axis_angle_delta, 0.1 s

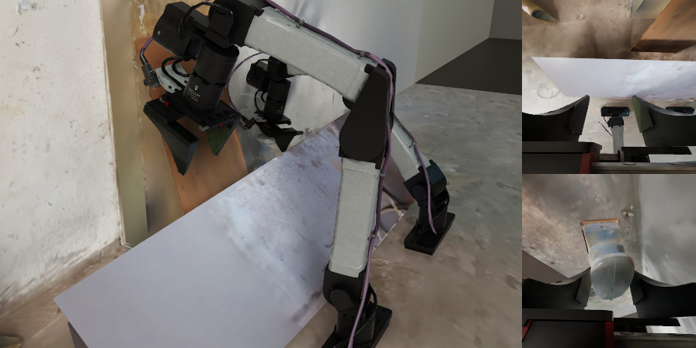R 493 -330 115, 24 5 -97, 90 -38 20, 69. L 280 277 315, 48 0 -88, 2 -100 1, 87. Camera -260 922 631, 50 -78 -39, -84 -54 -1

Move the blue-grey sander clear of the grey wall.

right position: 0.0 -0.1 2.2; rotation: -0.44 -0.90 0.02 2.1; gripper: 2.7
left position: 0.0 0.0 0.0
